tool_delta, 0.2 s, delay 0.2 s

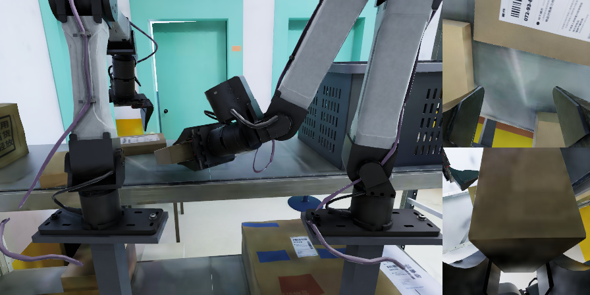R -89 196 571, -58 38 72, 22 92 -31, 35. L -276 190 785, -17 95 25, 87 2 49, 87. Camera 285, 0 31 95, 100 1 0

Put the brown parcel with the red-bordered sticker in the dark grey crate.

R511446483500506459465 L572398536495500513500
